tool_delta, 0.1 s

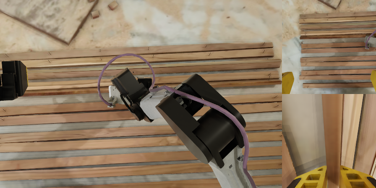R 2 898 329, 1 84 55, -4 -55 84, 13. L -279 504 208, -3 89 46, 100 1 5, 94. Camera 922, 0 94 33, 100 0 0

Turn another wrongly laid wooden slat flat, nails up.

R501514493485500503498 L500500500
